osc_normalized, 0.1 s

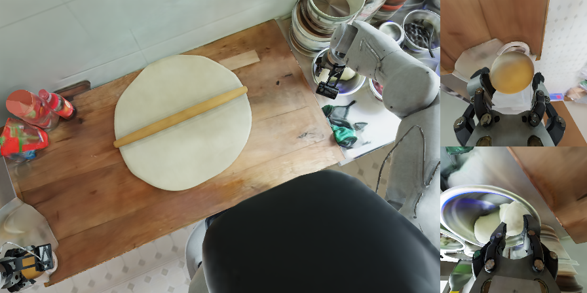R 473 -511 17, 5 -5 -100, 71 71 0, 27. L 263 623 83, 0 0 -100, -99 17 0, 81. Camera 195 27 1023, 18 -8 -98, -41 -91 0

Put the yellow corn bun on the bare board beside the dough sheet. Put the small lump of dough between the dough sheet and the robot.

[-0.001, 0.006, 0.096, 0.000, 0.000, 0.000, 0.66, 0.000, 0.000, 0.000, 0.000, 0.000, 0.000, -0.34]
